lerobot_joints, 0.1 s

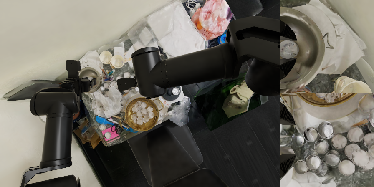R joints -66 -16 101 -81 -56 73 9, 370 -86 81, -2 -8 -100, 97 -26 0, 57. L joints -40 17 -45 -49 20 52 -16, 529 203 23, 28 -16 -95, -50 -87 0, 36. Camera 331 -23 762, 1 1 -100, -44 -90 -1
{"right_j1.pos": -66.4, "right_j2.pos": -15.7, "right_j3.pos": 101.5, "right_j4.pos": -81.3, "right_j5.pos": -56.4, "right_j6.pos": 73.0, "right_j7.pos": 8.7, "right_grip.pos": 61, "left_j1.pos": -40.4, "left_j2.pos": 17.0, "left_j3.pos": -44.6, "left_j4.pos": -49.2, "left_j5.pos": 20.4, "left_j6.pos": 52.0, "left_j7.pos": -16.2, "left_grip.pos": 38}

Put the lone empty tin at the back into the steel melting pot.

{"right_j1.pos": -65.9, "right_j2.pos": -13.4, "right_j3.pos": 102.6, "right_j4.pos": -78.2, "right_j5.pos": -55.7, "right_j6.pos": 73.6, "right_j7.pos": 9.5, "right_grip.pos": 49, "left_j1.pos": -40.3, "left_j2.pos": 17.3, "left_j3.pos": -44.5, "left_j4.pos": -49.9, "left_j5.pos": 20.5, "left_j6.pos": 52.4, "left_j7.pos": -16.1, "left_grip.pos": 50}
